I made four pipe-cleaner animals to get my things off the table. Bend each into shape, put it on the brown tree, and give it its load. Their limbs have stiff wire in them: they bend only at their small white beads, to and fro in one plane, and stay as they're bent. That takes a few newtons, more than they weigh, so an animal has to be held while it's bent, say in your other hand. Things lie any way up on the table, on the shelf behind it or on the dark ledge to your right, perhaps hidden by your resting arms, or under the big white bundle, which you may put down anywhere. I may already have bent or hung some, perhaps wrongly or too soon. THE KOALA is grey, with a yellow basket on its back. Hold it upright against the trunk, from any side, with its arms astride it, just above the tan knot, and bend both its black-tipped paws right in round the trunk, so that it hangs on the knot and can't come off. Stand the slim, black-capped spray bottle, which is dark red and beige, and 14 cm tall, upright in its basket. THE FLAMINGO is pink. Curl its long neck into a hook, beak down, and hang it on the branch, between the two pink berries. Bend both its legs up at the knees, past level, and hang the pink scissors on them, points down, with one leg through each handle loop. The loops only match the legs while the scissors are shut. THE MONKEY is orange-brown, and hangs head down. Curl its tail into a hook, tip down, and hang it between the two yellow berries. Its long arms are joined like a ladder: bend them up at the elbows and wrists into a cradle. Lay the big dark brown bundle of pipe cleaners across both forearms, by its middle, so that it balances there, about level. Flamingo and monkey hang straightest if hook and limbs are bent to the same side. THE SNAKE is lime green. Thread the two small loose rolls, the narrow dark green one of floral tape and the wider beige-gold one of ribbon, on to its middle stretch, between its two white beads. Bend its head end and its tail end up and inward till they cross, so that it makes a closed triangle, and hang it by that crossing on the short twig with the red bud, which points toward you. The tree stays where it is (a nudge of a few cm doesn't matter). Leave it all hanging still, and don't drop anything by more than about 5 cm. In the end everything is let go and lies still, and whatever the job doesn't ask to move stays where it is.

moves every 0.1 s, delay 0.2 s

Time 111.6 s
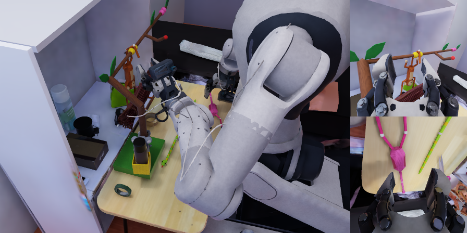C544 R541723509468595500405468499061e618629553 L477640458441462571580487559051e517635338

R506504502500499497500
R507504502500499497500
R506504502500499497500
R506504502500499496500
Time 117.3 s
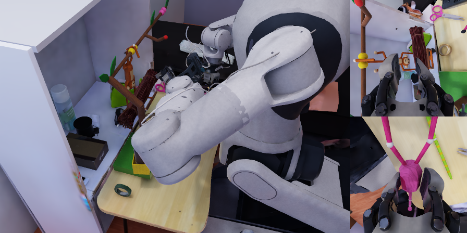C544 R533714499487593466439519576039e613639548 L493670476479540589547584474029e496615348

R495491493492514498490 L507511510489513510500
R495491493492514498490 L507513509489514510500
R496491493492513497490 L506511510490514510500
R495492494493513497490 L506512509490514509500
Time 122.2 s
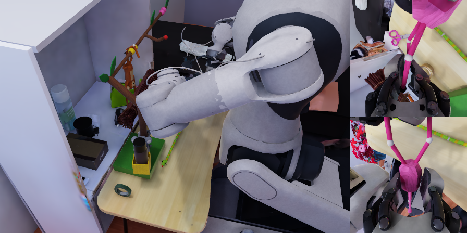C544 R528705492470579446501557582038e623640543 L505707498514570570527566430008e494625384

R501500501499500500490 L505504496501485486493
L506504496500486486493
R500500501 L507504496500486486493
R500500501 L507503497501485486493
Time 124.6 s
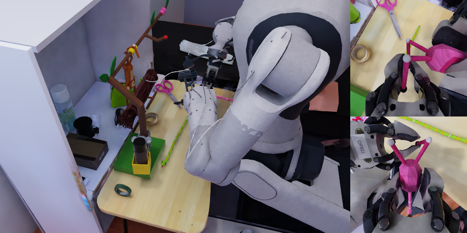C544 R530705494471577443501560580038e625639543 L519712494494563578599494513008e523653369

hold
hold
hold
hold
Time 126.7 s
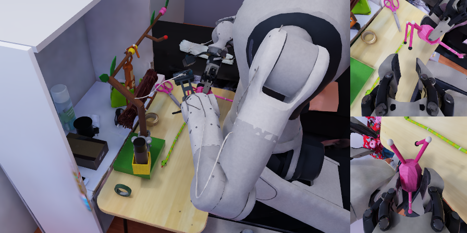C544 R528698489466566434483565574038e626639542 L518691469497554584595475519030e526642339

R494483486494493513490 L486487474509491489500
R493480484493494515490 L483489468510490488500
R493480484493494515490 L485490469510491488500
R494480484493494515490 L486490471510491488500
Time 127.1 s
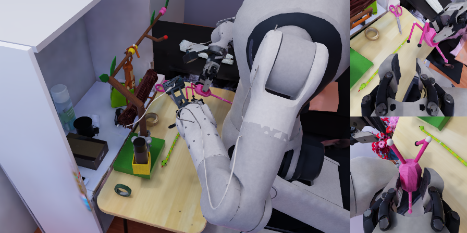C544 R526692484462555426466567566038e626640541 L514685460495543590588459524030e530636329

R493480484493495516490 L487491472510491488500
R493480484493496516490 L488493472510491488500
R493480484493496516490 L489494472510491488500
R493479483493496517490 L490495474510492489500
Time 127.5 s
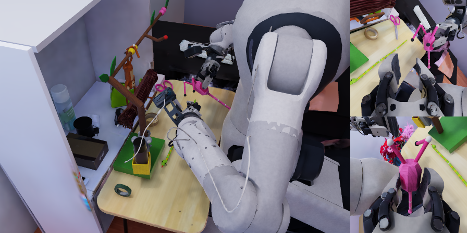C544 R523683477457538418446562557038e627644537 L510679451491528596575438525030e535628321

R493479483493497518490 L490495475510492489500
R493478483493498518490 L490495476511492488500
R492478483493498518490 L491495477511492488500
R492478483493499518490 L492496478511492488500
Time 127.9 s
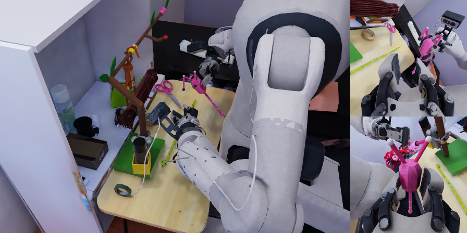C544 R520675471455519413429551548038e626650530 L507674442484513598560422519030e538623317

R492478483492500518490 L493496479511493488500e510498496
R492477483492500518490e489497515 L493497480510493489500
R495479482494499517490 L491496482511493489500
R496480482494500517490 L492495484511494489500
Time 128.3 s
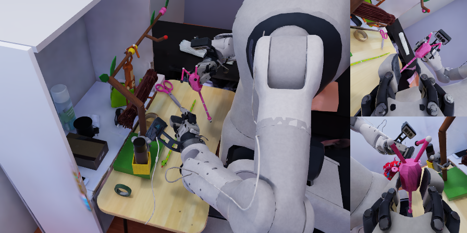C544 R517666465453497412417535544038e624656523 L505670434476498597543410509030e540621315

R495478482493501518490e489509495 L493496484511494489500
R494478482493502518490 L494496485511495489500
R493478482492503517490 L494496486511496488500
R493477483491504517490e488512484 L493495487510497489500
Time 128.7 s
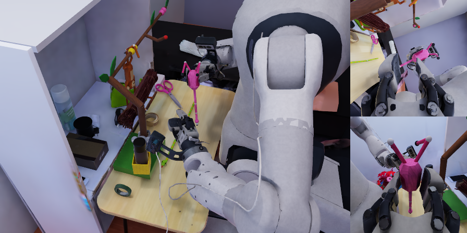C544 R515657458455478413411515543038e620657525 L502666428467486593527404495030e543621315

R493478484492504517490e485509494 L493495488510497490500
R494479483493504517490 L491494489510497490500e504503501
R493478482493505517490 L491494490510497490500e523510502
R493477483492506516490e482508493 L490492490511497491500
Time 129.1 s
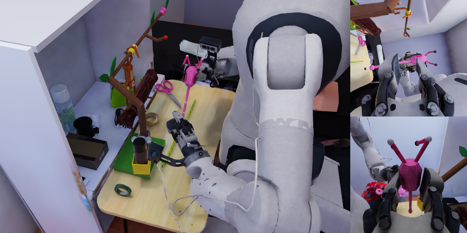C544 R512648452458458420412497548038e615662518 L500662423459476588511403479030e544622315

R493477483492507516490e480507494 L487492488511497492500
R495480481493507516490 L485492489510498492500
R495479482492507515490 L484491489510498492500
R494478483491508514490 L484489491510499492500e505504502
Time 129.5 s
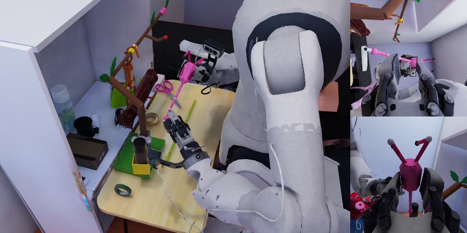C544 R510639445462441429420482558038e608666513 L496658420453468582498407463030e552626316

R493478483491508515490 L484489492510499493500
R493478483491509514490 L482487492510500493500
R493478483491510514490 L480486493510501494500
R494478483491510513490 L478485494509501495500e510509506
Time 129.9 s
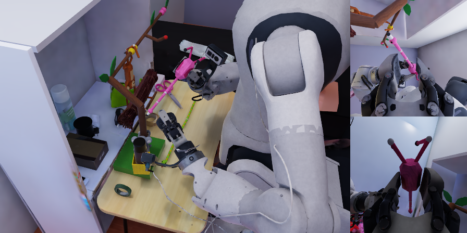C544 R507631439469425442434473570038e601669503 L490653416447462575487415448030e554628318

R493479483491510513490 L476485494509501495500e517513508
R495487490494505507490 L482490492506498497500
R497496495 L493497495
L498501498
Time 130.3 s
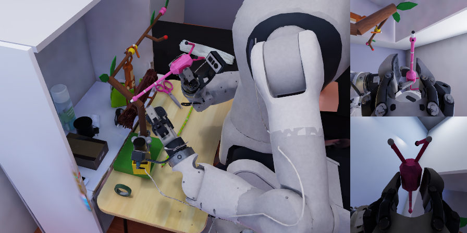C544 R505623433476414455449472581038e594671492 L482647415445456571479425437030e556631319

L498501498
L498501498
L498501498
L498501499
hold
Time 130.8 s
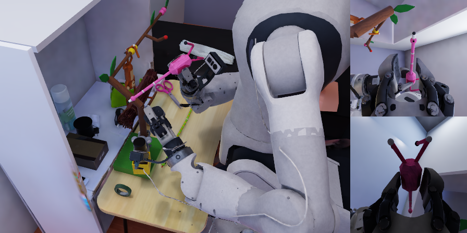C544 R505623432476414456450472582038e592671490 L481647414444456570480426436030e556632320

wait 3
L491490506500499502500
L482480513500497503500
L486480511501497503500e507513510
L488483513e510516513
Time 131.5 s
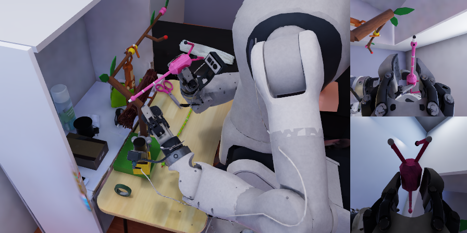C544 R505622432476413456450472582038e592671490 L478646415443456570482424437030e556632320

L485486515
L490488511501500501470
L498493505501500501470
L501499501500500500482
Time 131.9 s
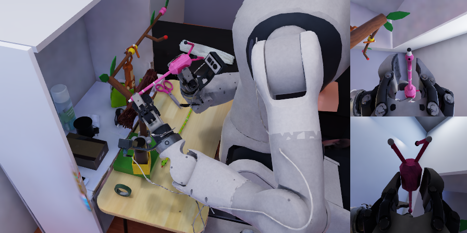C544 R505622432476413456450472582038e592671490 L472640420443455569484424437024e556637324

L501499501501500500487
L501499501501500500487
L502499501501500500487
R500499499502501499490 L501498500496497505490
R500499499503501499490 L501496498492493511490
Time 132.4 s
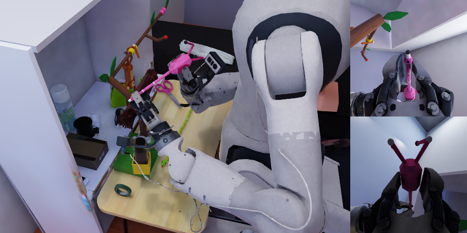C544 R505622433476413456450472582038e593671490 L472639421443454568485424437014e556638325

R500499499503501498490 L501495497490491513490e517507507
R498499499503501498490 L500496496490490513490e522510511
R498500498503501498490 L500495495491490513490
R498500499503501498490 L500494495491490513490
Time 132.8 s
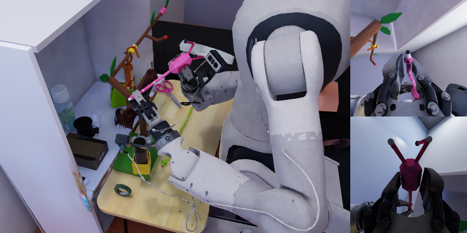C544 R505621432475415454450471581038e594671491 L472638421443454568503416446014e559639326

R498500499503501497490 L500493496491490513490e520509513
R498500499503501497490 L500493495491490513490e523511517
R498501499503501497490 L500493495491490513490
R498501499503501497490 L500493495491490513490
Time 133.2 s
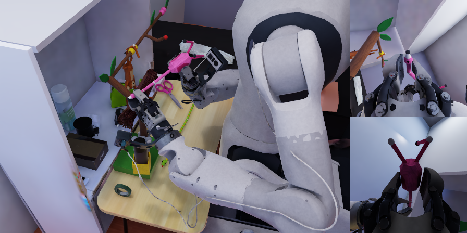C544 R504621431472417451450469581038e595671492 L473637420443453567526412461014e566642330

R498501499503501498490 L501493495491489513490
R498501500503501498490 L501492495491489513490e520509520
R498501500503501497490 L501492495492490513490
R497501499503502497490 L501492495491489513490
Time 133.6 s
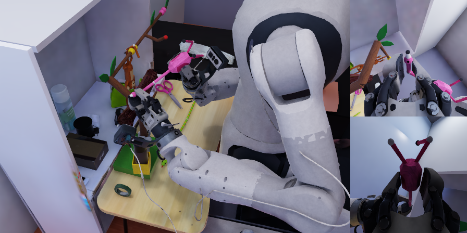C544 R504620431470419449449468580038e596670492 L474635419442452566547414479014e573645336

R497501499503502497490 L501493495491489513490
R497501499503501497490 L502492495491489513490
R498502500503501497490 L502492495491489513490
R498501500503502498490 L502492496491490513490
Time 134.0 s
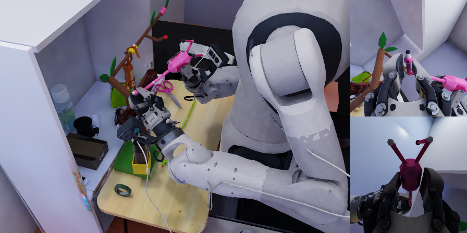C544 R504619430467422447449467580038e598670493 L475634419442451565564423500014e580648345

R497502500504502498490 L502493496491490513490
R497501500504501497490e502500507 L503493496491489513490
R497501500503501497490 L503494497491489512490e509500510
R497501499503501498490 L503493497491489512490e506498503
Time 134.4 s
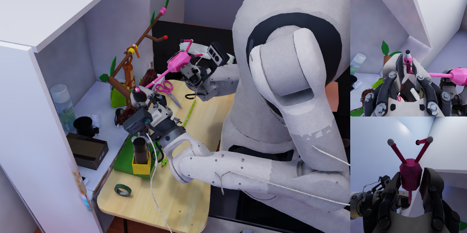C544 R503619429465425444449465579038e599670494 L476632419442450565576438521014e585650353

R498500499503501498490 L504494499491490512490
R498500499503501497490 L505495500491490512490
R498501499503502497490 L504495499490490512490e505498502
R497501499503502497490 L504495499490490512490e503496494
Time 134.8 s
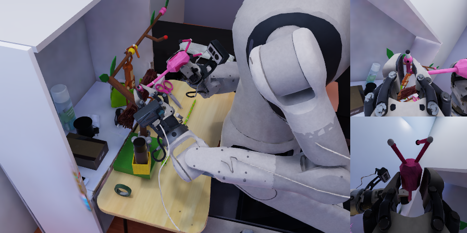C544 R503618429463428442449464578038e599670495 L477631419441450563580457541014e589650357

R498501500503501498490 L505495500490490512490
R498501500503501498490 L505496501490490512490
R497501500503501498490 L505497501490490512490
R497501499503502497490 L505496501491490511490
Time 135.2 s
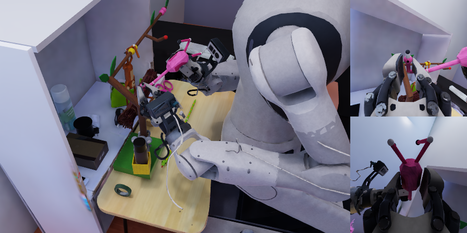C544 R502618428460431440449463577038e601670495 L478630419440449562578480559014e591649358

R497501500504502497490 L505496501491490511490
R498501500503501498490 L505496502490490512490
R497502500503501498490 L505497502490490512490
R497501499503502497490 L504498502490490511490
